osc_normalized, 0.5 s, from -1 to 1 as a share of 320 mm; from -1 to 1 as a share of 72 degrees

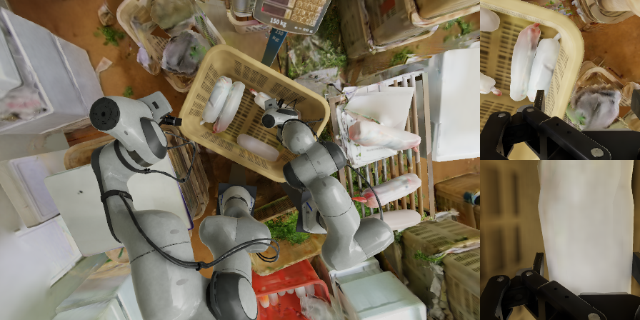R 504 3 -266, 27 -28 -92, -87 34 -35, 87. L 382 519 287, 0 -1 -100, 11 99 -1, 87. Camera 391 242 1051, -18 -2 -98, 9 -100 0

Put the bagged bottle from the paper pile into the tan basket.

[-0.074, 0.066, 0.337, 0.000, 0.010, -0.066, -1.00, 0.000, 0.000, 0.000, 0.000, 0.000, 0.000, -1.00]
